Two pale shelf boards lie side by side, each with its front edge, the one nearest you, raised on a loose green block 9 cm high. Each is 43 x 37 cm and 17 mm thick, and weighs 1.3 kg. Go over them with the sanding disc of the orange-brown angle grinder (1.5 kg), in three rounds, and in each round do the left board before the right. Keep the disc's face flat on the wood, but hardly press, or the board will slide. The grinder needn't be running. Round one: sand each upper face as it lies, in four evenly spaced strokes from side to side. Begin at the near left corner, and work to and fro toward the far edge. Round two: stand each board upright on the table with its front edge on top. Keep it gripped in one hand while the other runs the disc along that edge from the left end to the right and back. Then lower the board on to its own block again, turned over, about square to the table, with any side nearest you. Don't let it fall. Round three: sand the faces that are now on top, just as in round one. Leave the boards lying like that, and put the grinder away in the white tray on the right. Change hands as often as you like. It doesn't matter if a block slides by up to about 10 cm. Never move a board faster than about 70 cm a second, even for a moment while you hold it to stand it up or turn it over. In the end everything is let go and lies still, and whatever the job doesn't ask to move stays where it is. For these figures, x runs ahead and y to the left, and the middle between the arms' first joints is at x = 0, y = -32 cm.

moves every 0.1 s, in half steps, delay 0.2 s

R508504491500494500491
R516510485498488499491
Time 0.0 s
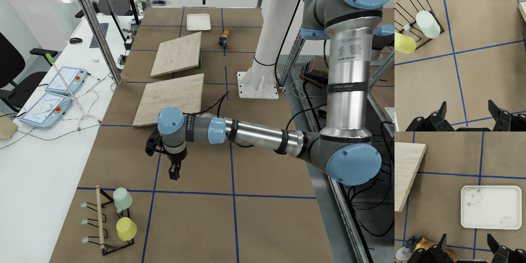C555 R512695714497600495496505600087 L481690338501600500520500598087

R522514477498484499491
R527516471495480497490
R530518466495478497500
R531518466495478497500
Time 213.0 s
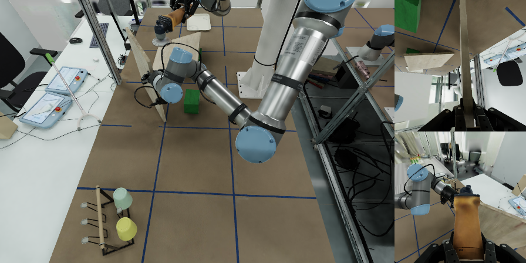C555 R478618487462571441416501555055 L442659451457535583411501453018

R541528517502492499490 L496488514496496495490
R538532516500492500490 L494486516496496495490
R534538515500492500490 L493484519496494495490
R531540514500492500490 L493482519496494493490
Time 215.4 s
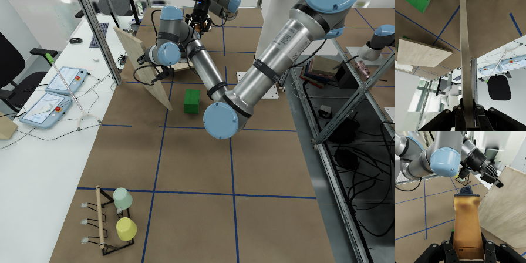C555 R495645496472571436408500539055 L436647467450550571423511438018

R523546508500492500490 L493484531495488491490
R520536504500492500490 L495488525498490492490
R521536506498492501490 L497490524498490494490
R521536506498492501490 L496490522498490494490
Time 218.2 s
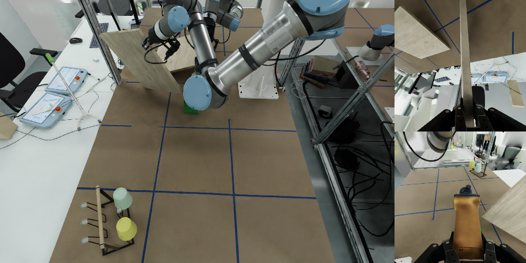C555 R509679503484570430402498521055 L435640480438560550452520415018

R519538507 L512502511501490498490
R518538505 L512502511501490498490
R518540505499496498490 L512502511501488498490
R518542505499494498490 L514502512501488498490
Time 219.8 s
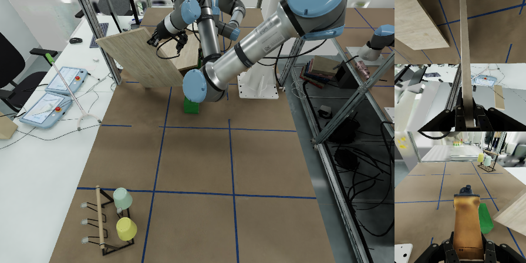C555 R515698507489570429401498513055 L440640484430562537472525407018

R519550507500494500490 L517502514504486499490
R519552507500494500490 L517504516503486497490
R516540504 L514502512501488498490
R516540504 L513502515501488498490
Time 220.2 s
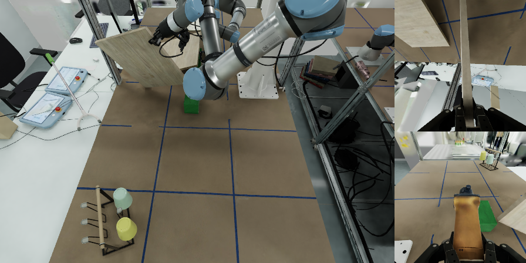C555 R517704508491570429401497511055 L442640486429561533478526406018

R516540504 L513502515502488499490
R516544504500496500490 L513502515502488499490
R516548506 L515502514502486499490
R516550506500494500490 L515502516502486499490
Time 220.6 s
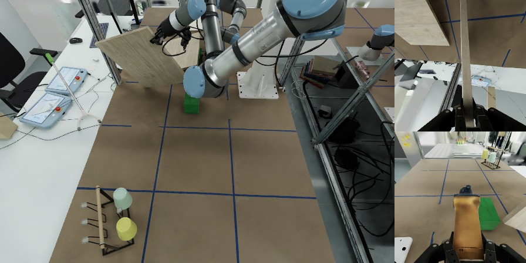C555 R518708509491570429400497510055 L443640487427562530483527405018

R516550506 L515504516501486498490
R516552506 L515504516501486498490
R518552505499494498490 L515504516501486498490
R516540504 L512504513502488499490
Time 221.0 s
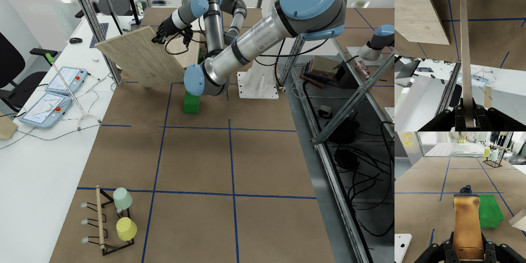C555 R519714509492570429400497508055 L444640489426562527489527404018

R516540504 L515504514502488499490
R516540504 L515504514502486499490
R516544504 L516504518504484499490
R516548504502496499490 L516504520503484497490
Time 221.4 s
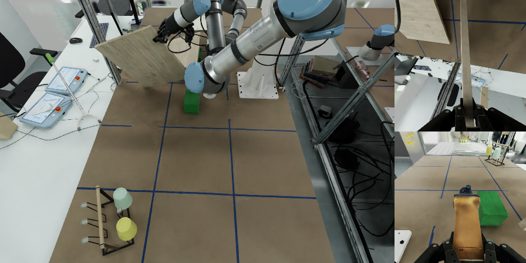C555 R520719510494570428400497507055 L446640490425562523494528404018

R516550504 L518504520503482497490
R516552504 L519504521503482497490
R514546504 L516504518501484498490
R513546502500496500490 L516504520502482499490
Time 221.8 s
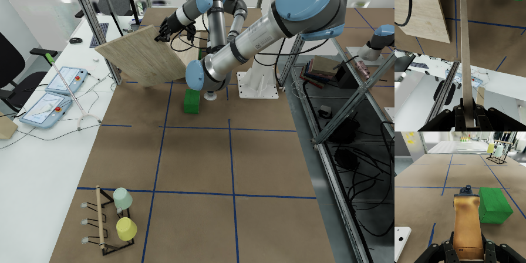C555 R522724511494570429400498506055 L448641492424562518501530404018

R511546503 L519504521504482499490
R511550501 L520504523504480499490
R510550499 L520504525504478499490
R510550497 L521504527504478499490
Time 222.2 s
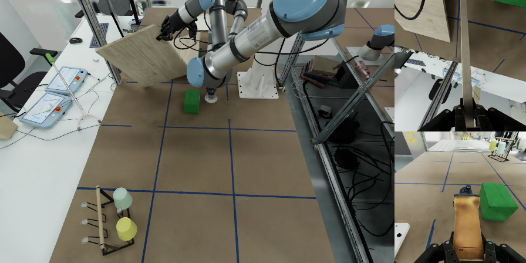C555 R523731512495570429400497505055 L450641494423562513509531405018

R508548498 L524504530506472498490
R508548498 L525504534506470498490
R506546498 L527504536506468498490
R505538496 L524504532506472498490
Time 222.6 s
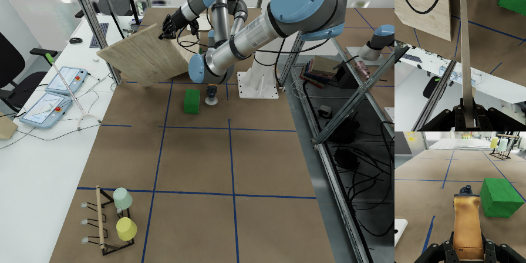C555 R523736512495570429400497504055 L451641497422562506518533407018

R505530496 L524504530506474498490
R505524496 L521504527506474498490
R507518496 L521504527506474498490
R507516496 L518504526506476498490
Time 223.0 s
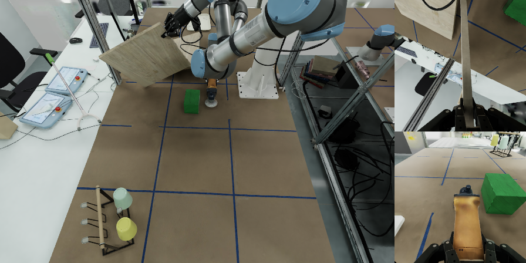C555 R523740512495570429400497504055 L454641501422563499530535411018

R507512496 L518504524504478499490
R507512496 L516504520504478501490
R505512496 L516504518504480501490
R505512496 L515504516506480500490
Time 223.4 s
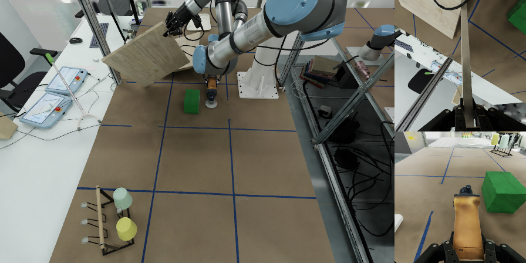C555 R523742512495570429400497504055 L456642503423563492538537415018

R506514498 L513504515506482500490
R508512498 L513504515506482498490
R508512498 L512504513504484499490
R508512498 L512504513504486499490
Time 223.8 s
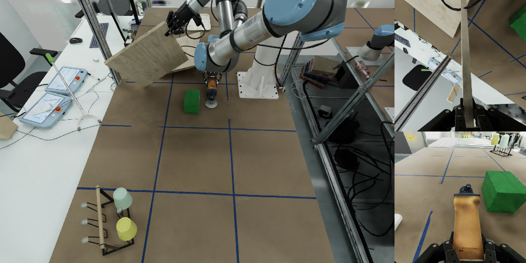C555 R523743512495570428400497504055 L457642505424563488545539420018

R508510498 L509502510502490499490
R507508496 L511504507502490499490
R507506496 L510504505504492499490
R507504496 L509504503504492501490
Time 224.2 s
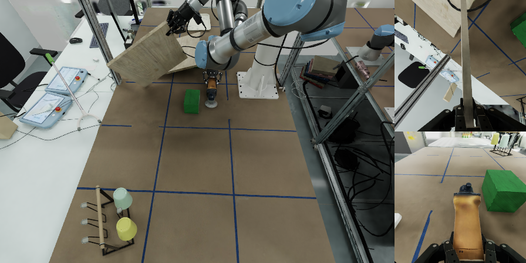C555 R523743512495570428400497504055 L458643506425564484550540423018

R508504498 L511504503504492501490
R508504498 L511504503504492501490
R506504498 L511504503504492501490
R506504498 L511504503504490501490
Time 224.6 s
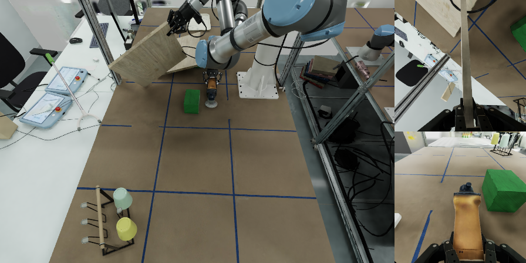C555 R523744511495570428400497504055 L459643506425564483552541426018

R506502498 L511502503504490499490
R506502498 L509502503504490499490
R504502499 L511502503504492499490
R504502499 L511502503504492499490
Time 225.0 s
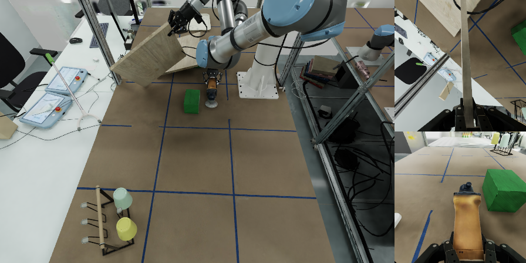C555 R523744511495570429400497504055 L460643506426564481555543429018

R504500499 L511504503504492501490
L509502502502494499490
L507502502
L505500503
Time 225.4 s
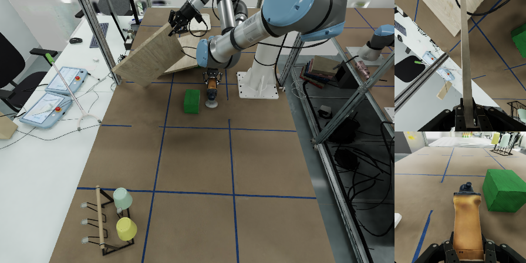C555 R523744511495570429400497504055 L461644507427565480558544431018

L504500501
hold
hold
hold
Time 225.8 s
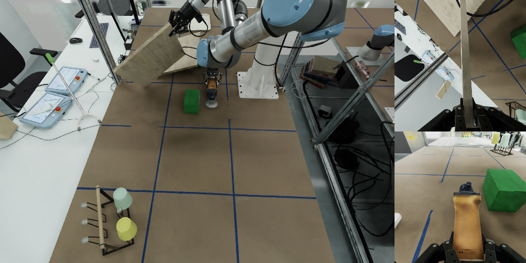C555 R523744511495570429400497504055 L461644507427565479559544432018

L510504499504494501490
L522508496509488503490
L531512493514482504490
L537514491514478504490
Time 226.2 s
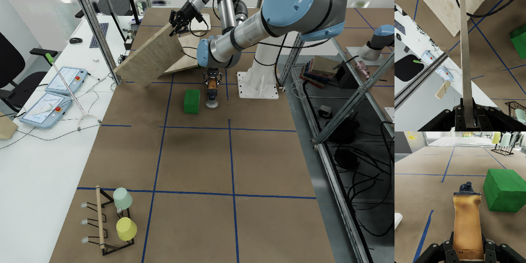C555 R524744511496570429400498504055 L462644507427565479559544433018

L537520485516478504490
L538522480514480504490
L537526478514482506490
L537526476514484506490
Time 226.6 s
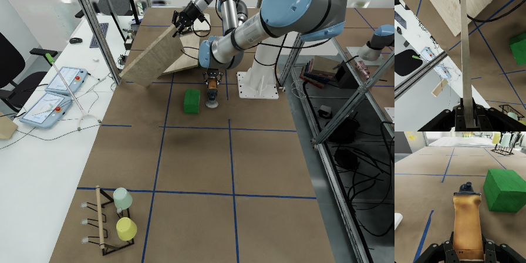C555 R524744511496570429400498504055 L467646506428565476564549441019

L536528475514484506490
L527522479512488505490
L521520473512494505490
L513518467509500503490
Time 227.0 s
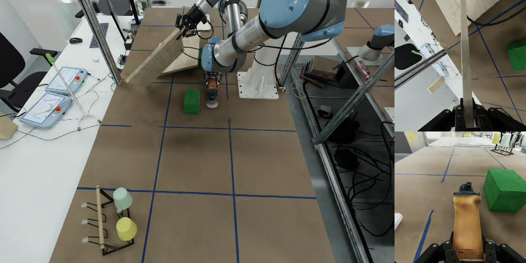C555 R524744511496570429400498504055 L471648503428565475566554449019

L509518462509504503490
L508520456507506504490
L507520454507506504490
L507520452507506504490
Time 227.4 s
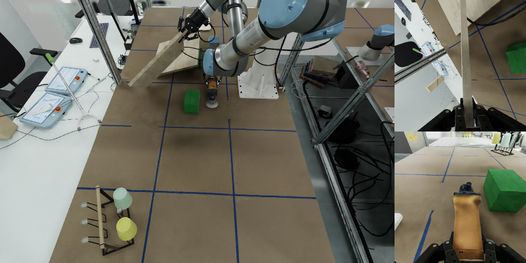C555 R524744511496570429400498504055 L473650500427565478566557451018

L507520452509506503490
L505518461507506504490
L501516462507506502490
L499516461505508503490
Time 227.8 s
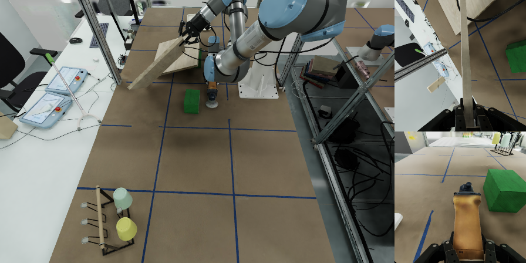C555 R524744511496570429400498504055 L474652494425564482563560451018

L496516457505510503490
L494516454505510503490
L494516452507510502490
L493518450507510502490
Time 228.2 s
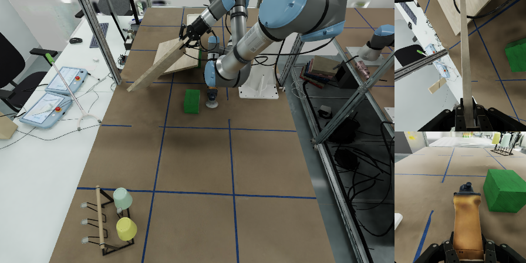C555 R524744511496570429400498504055 L474654490424563486561562451018

L493518450507510502490
L494514460505508503490
L494514460505508503490
L492514461505510503490
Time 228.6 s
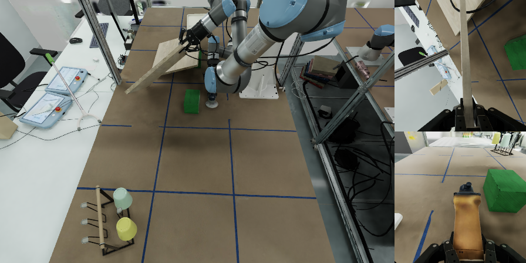C555 R524744511496570429400497504055 L474655485423563491558564450018

L491516457507510502490
L490516453507510502490
L490518453507510502490
L489518451507510502490
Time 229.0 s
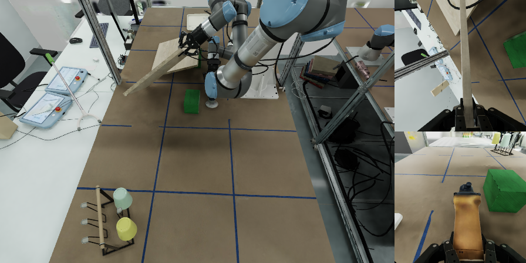C555 R524744511496570429400498504055 L473657480422562495556565449018

L489518451507510502490
L490514461505510503490
L492516461505508503490
L493518462507508502490
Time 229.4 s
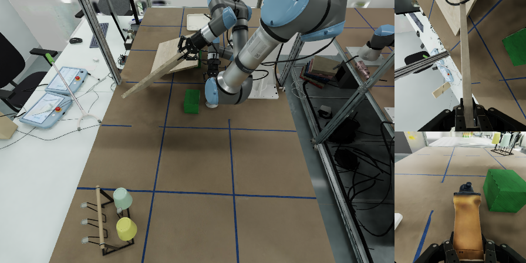C555 R524744511496570429400498504055 L472659475421562500553567449018

L494520458507508502490
L493522456509508502490
L493524456509508503490
L495524456509508503490
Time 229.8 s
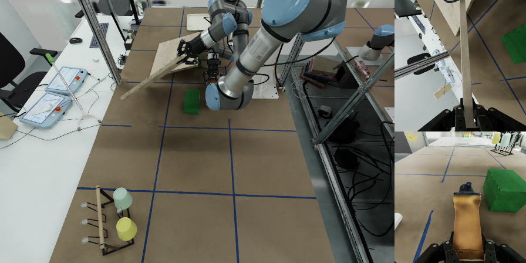C555 R524744511496570429400497504055 L471661470421561504551569449019

L495524456509506503490
L495520464507506502490
L495520464507504502490
L498522465507504502490
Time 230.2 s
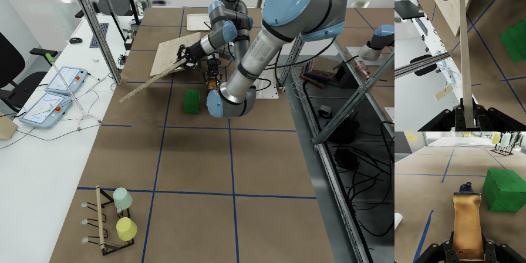C555 R524744511496570429400497504055 L471664466420560508548572450018

L499526463509504503490
L501528460509504503490
L501530460509504503490
L501530460510504505490
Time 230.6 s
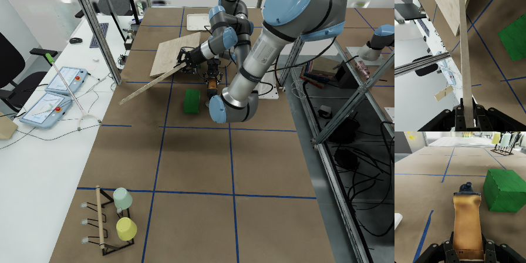C555 R524744511496570429400497504055 L471666462420559511547574451018

L502532460510504505490
L501526468509504503490
L501526468509504503490
L501526468509504503490
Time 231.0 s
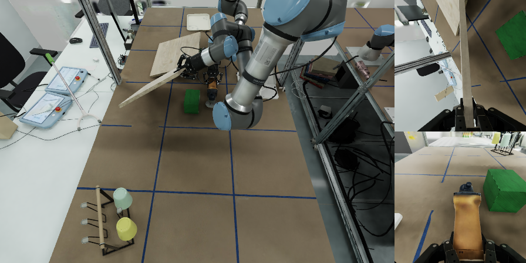C555 R524744511496570429400497504055 L471670457419557515545576453018

L503530468509504503490
L502532466509504503490
L502534466509504503490
L502534464510504505490
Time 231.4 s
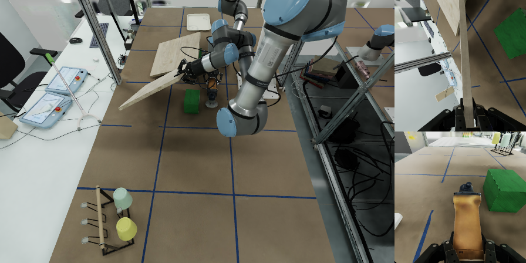C555 R524744511496570429400497504055 L471673453418555518543579455018

L502534464512504505490
L502528470509504503490
L502528472509502503490
L502528472509502503490
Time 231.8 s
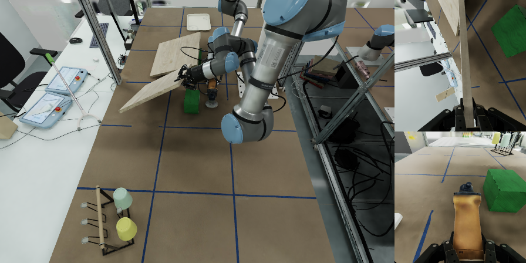C555 R524744511496570429400497504055 L471677449418553521541581458018

L502530470509502503490
L501534468509504503490
L503536468512504505490
L503536468512504505490
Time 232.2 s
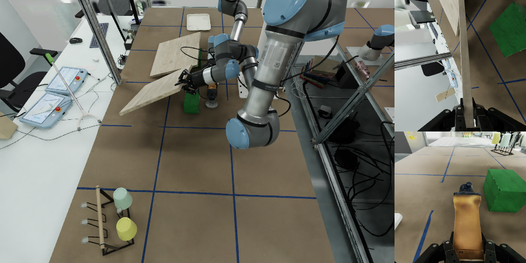C555 R524744511496570429400497504055 L472681446417551524539583460018

L503536468512504505490
L503528474509502503490
L501528475509502503490
L501532475509502503490
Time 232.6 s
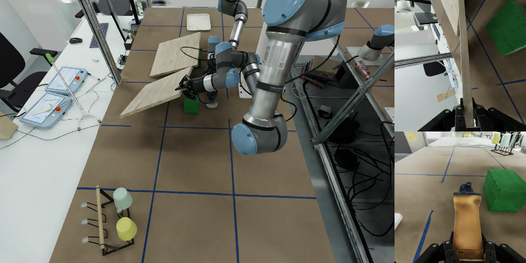C555 R524744511496570429400497504055 L472685443417548528537585464019

L502536472509502503490
L502538472509502503490
L504540472511502503490
L504540472511502503490
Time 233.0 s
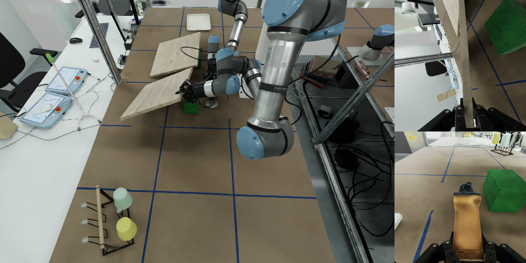C555 R524744511496570429400497504055 L472689440416546530536587467019

L504542472511502503490
L503534476509502503490
L504534478509500503490
L504536480509500503490
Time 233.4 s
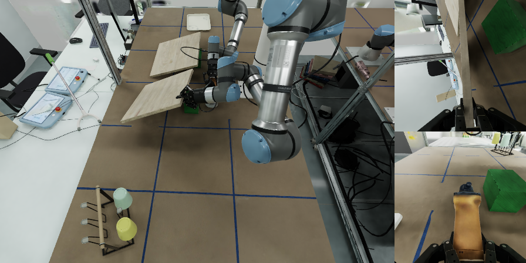C555 R524744511496570429400497504055 L472694437416543533535589470019

L506538479509500503490
L506542477511500503490
L508542477511500503490
L508544477511500503490
